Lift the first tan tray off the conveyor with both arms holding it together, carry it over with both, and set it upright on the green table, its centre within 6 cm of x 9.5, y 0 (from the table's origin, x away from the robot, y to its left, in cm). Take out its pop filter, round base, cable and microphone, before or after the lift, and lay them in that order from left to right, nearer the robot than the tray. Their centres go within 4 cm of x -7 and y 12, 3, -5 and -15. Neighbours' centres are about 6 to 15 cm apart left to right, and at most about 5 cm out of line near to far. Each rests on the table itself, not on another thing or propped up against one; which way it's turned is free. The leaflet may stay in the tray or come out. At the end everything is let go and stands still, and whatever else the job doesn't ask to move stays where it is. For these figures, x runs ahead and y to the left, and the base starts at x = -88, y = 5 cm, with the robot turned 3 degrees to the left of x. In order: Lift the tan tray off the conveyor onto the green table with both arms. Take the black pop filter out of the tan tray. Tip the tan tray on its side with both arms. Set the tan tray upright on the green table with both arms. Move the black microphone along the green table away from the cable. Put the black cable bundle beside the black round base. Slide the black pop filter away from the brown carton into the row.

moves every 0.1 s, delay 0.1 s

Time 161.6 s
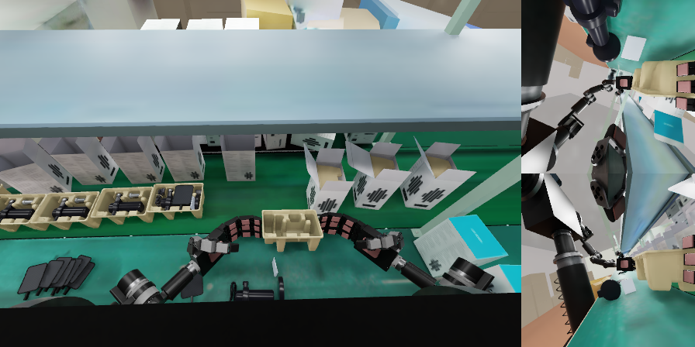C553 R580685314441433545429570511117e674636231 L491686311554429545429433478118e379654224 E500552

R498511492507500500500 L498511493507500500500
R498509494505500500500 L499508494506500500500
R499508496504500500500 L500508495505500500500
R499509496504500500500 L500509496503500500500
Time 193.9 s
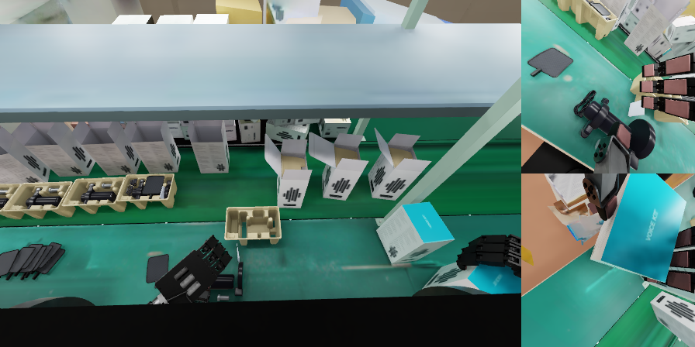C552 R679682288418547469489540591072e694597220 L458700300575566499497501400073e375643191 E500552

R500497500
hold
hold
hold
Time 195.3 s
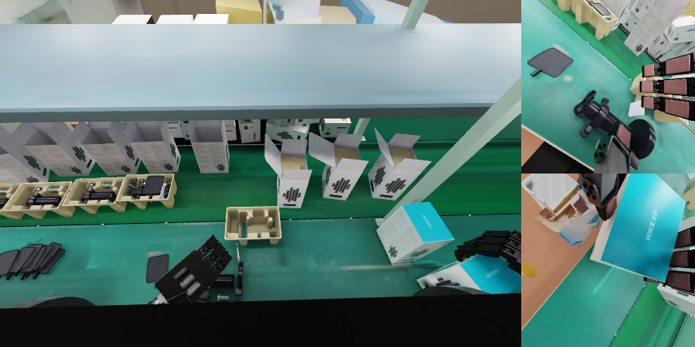C552 R675681291412547491513541590072e696585210 L458700300575566499497501400073e375643191 E500552

R496500500499506500500
R495500502500507500500
R495501501499507500500
R496501501499507500500
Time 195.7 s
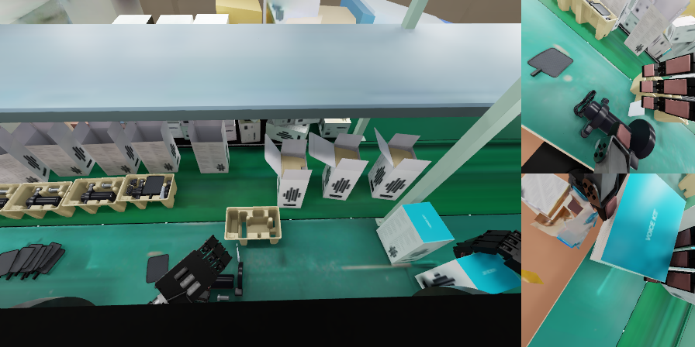C552 R673681292412547501523542588072e696580208 L458700300575566499497501400073e375643191 E500552

R496500501499506501500
R496500501499505501500
R496500501500505500500
R497500500500504500500
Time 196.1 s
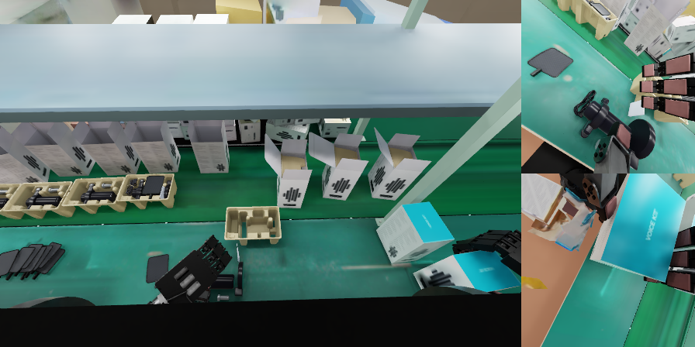C552 R672681293412547508530543585072e696578206 L458700300575566499497501400073e375643191 E500552

R497501500500503500500
R498501501500503500500
R498500501499503501500
R498500501500503500500
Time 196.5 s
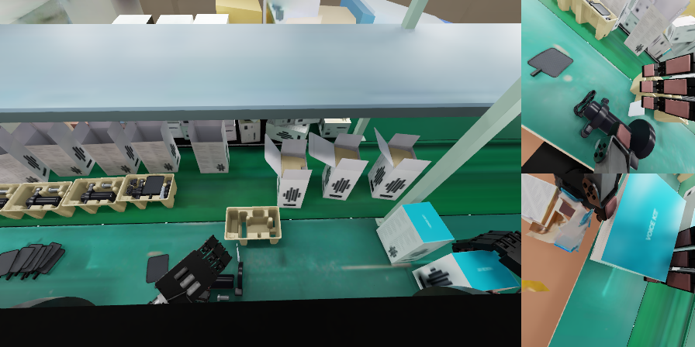C552 R671681294413547513536543583072e696577205 L458700300575566499497501400073e375643191 E500552

R498500501500503500500
R497501501
R498500501500501500500
R498500501500502500500
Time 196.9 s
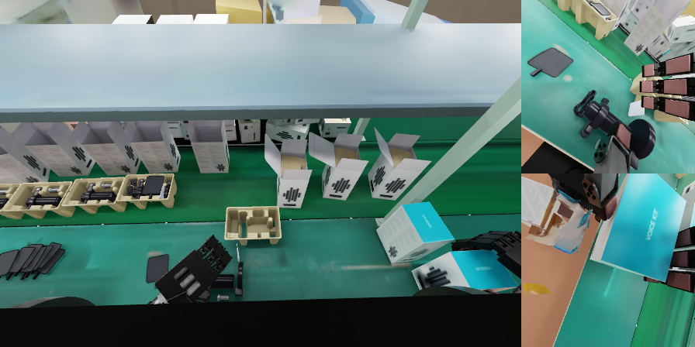C552 R670681294413547516538543582072e696576204 L458700300575566499497501400073e375643191 E500552

R498501500500503500500
R498500501500503500500
R498500500
R498500500500502500500
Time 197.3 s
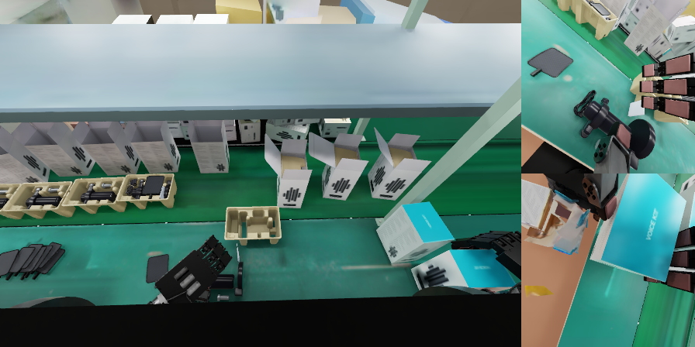C552 R669681294414547519542543580072e695576203 L458700300575566499497501400073e375643191 E500552

R498501501500503500500
R497501501500503501500
R498500501
hold
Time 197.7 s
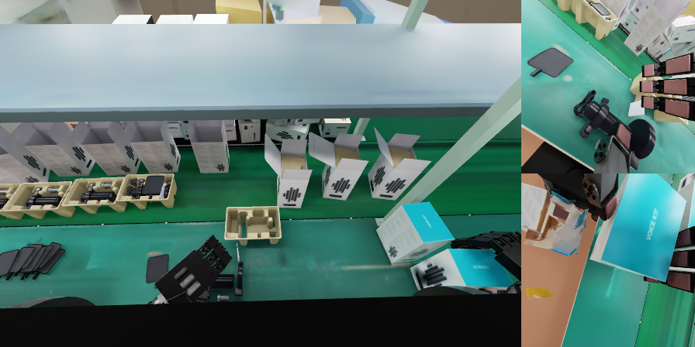C552 R669682295415547523545543578072e695577202 L458700300575566499497501400073e375643191 E500552

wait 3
R500501500
R500502500
R500502500
hold
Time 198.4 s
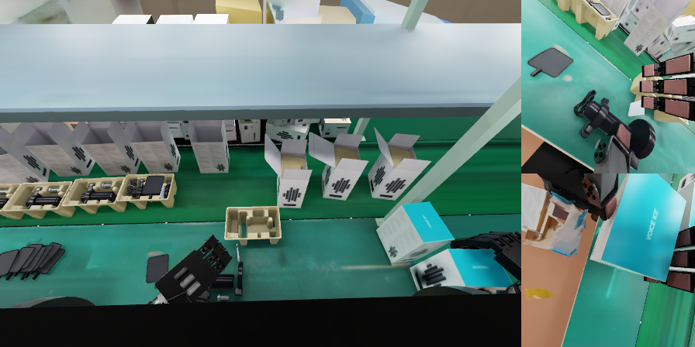C552 R668682295415547523545543578072e694577202 L458700300575566499497501400073e375643191 E500552

R500502500
R500503500
R500503501
hold
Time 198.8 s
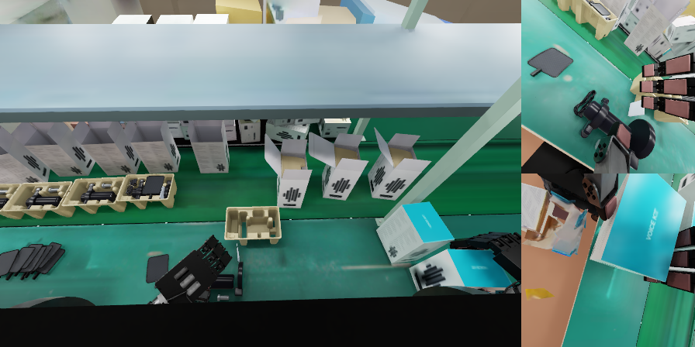C552 R668683295415547523545543578072e694578202 L458700300575566499497501400073e375643191 E500552

R500501500
R500502499
R500503500
hold
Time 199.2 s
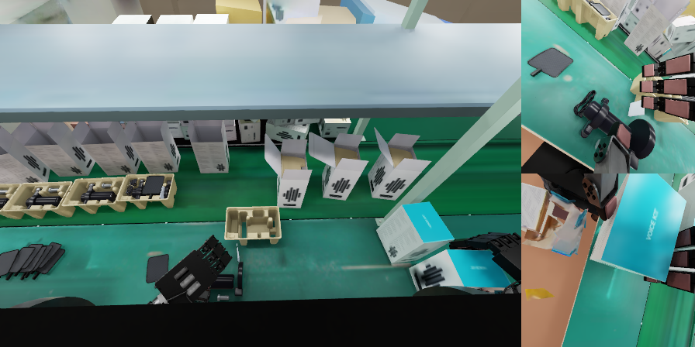C552 R668684295415547523545543578072e694579202 L458700300575566499497501400073e375643191 E500552

R500502500
R500502500
R500503500
R500500500
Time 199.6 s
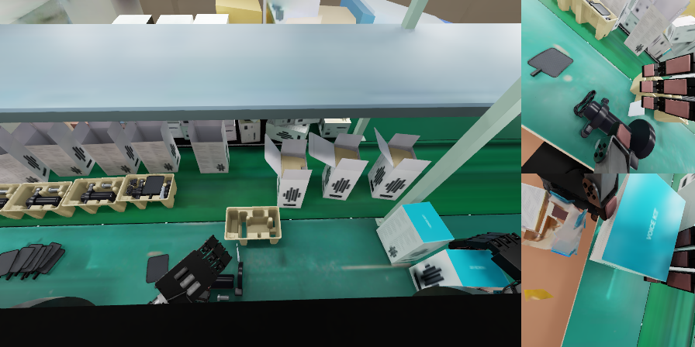C552 R668684295414546523544543578072e694580202 L458700300575566499497501400073e375643191 E500552

R500500500
hold
hold
hold
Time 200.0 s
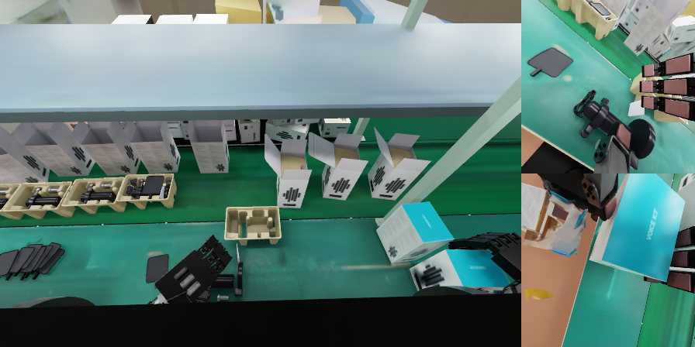C552 R668684295415547523545543578072e694579202 L458700300575566499497501400073e375643191 E500552

hold
R500501500500500501509
R500502500500500501509
hold
R500501499500500500507
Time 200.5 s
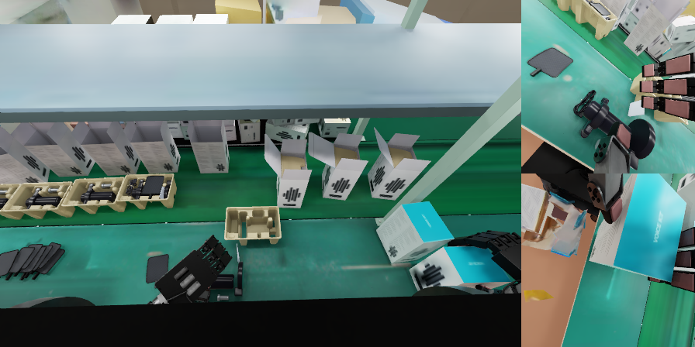C552 R668684295414546523544544578081e694580202 L458700300575566499497501400073e375643191 E500552

R501501499500500500507
R501501499500500500508
R501500499500500500508
hold
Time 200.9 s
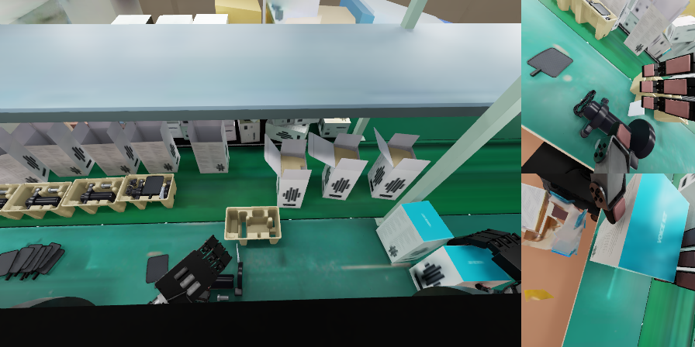C552 R668684295414546523544543578092e694580202 L458700300575566499497501400073e375643191 E500552

hold
hold
hold
R500500498
R501500497
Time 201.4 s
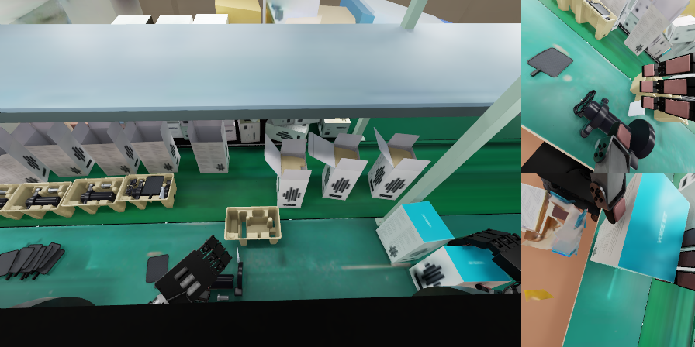C552 R668684295414546523544544578093e694580202 L458700300575566499497501400073e375643191 E500552

R501500498
R500500498
R500500497
R500500497
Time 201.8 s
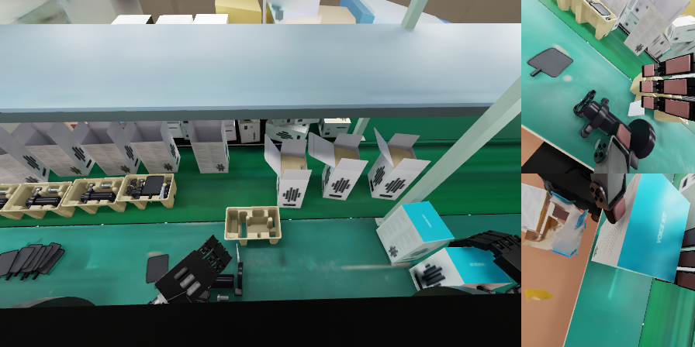C552 R669684294414546523544544578093e694579201 L458700300575566499497501400073e375643191 E500552

hold
R501500499500500500508
R501500498500500500508
R500501498
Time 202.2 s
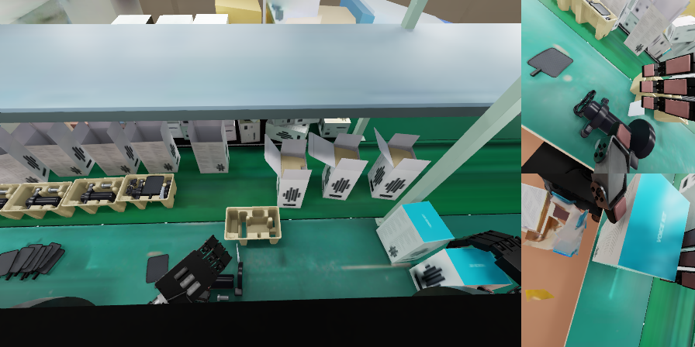C552 R669684292414546523544544578100e694579201 L458700300575566499497501400073e375643191 E500552

R500500499
R500500499
R500500498
R501500498
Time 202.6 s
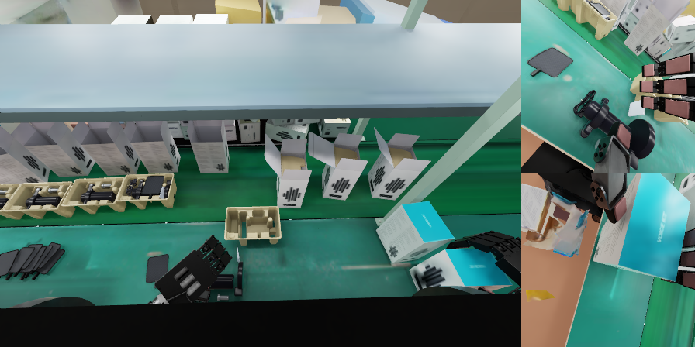C552 R669684292414546523544544578100e694579201 L458700300575566499497501400073e375643191 E500552

R501500498
hold
R500500498
R500500498
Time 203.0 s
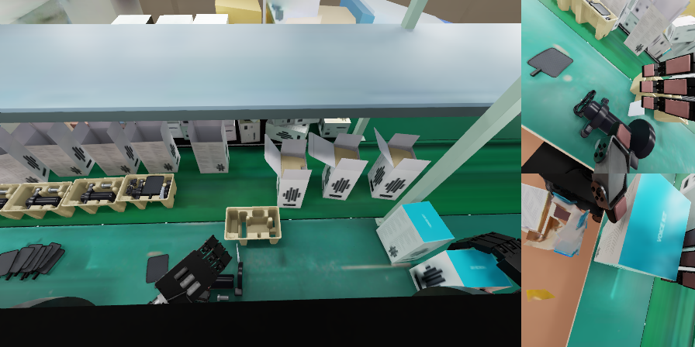C552 R669684291414546523544544578100e694578201 L458700300575566499497501400073e375643191 E500552

R500500499
hold
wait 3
R500492500
R500483500
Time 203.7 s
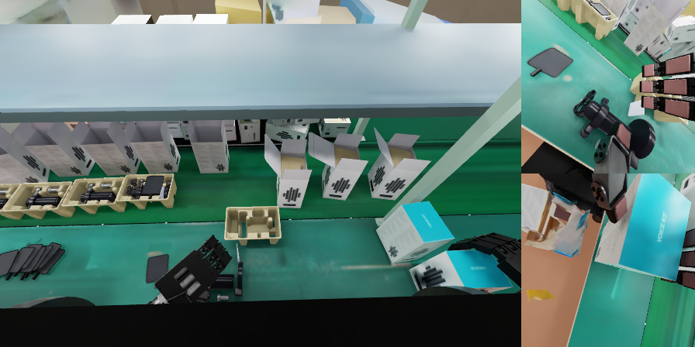C552 R669684290414546523544544578100e694577201 L458700300575566499497501400073e375643191 E500552

R500480499
R500479498
R500476498
R500473496
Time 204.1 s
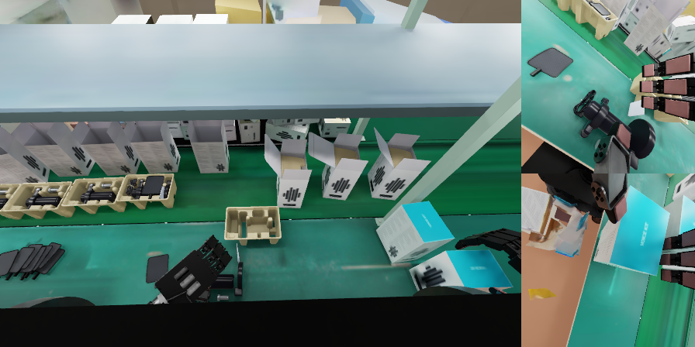C552 R670676290414546524545543578100e696569203 L458700300575566499497501400073e375643191 E500552

R500469492
R499467489
R498465487
R498463486
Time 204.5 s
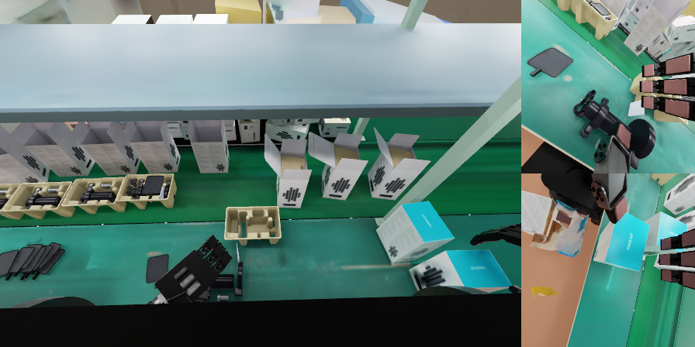C552 R670659288414546525545542579100e700549219 L458700300575566499497501400073e375643191 E500552

R498482489
R499500495
hold
hold
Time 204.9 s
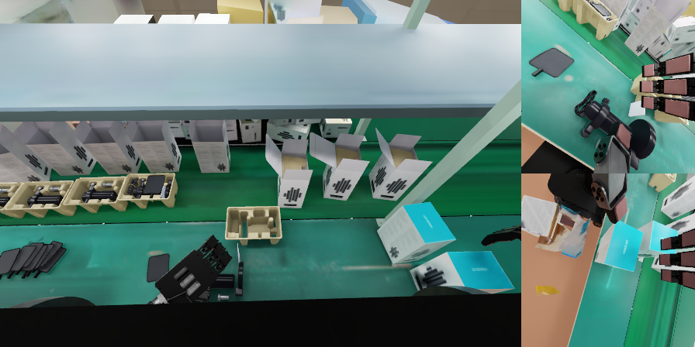C552 R670652285414546523544543578100e700539237 L458700300575566499497501400073e375643191 E500552

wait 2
L500506500499499501500
L500511500497497502500
L501513499497497502500
L502512499498498502500e517499495
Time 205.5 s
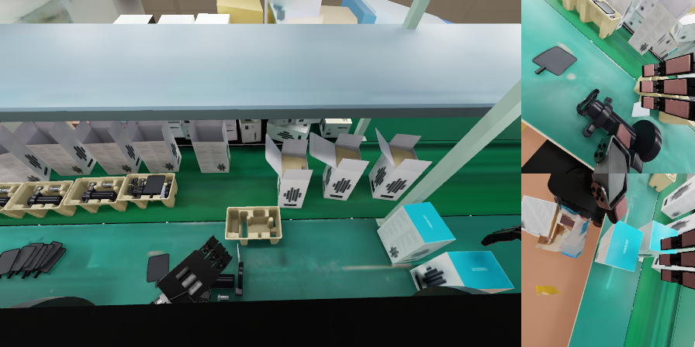C552 R670652285414546523544544578100e700539237 L458703300574567499500498400073e377643190 E500552

L501512499498497502500e519499495
L500512499498497502500
L501512499497498502500
L501510500498498502500
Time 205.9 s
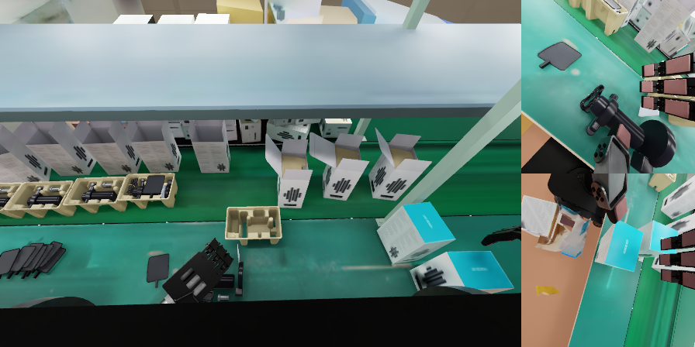C552 R670652285414546523544544578100e700539237 L458709299572569499504495400073e383643189 E500552

L501507500499498501500e516498496
L500507500e517498496
L500507500
L500506500
